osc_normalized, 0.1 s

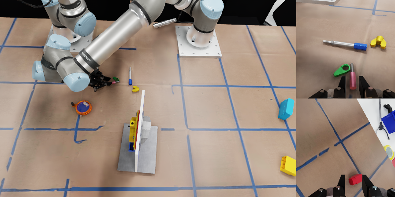R 608 -546 238, 63 1 -78, 67 -51 54, 28. L 309 -128 22, -25 78 -58, 95 30 -1, 22. Camera 850 11 814, -49 6 -87, 2 100 6

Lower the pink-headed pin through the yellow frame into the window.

[0.000, 0.000, 0.000, 0.000, 0.000, 0.000, 0.37, -0.003, 0.007, -0.007, 0.000, 0.000, 0.000, 0.50]
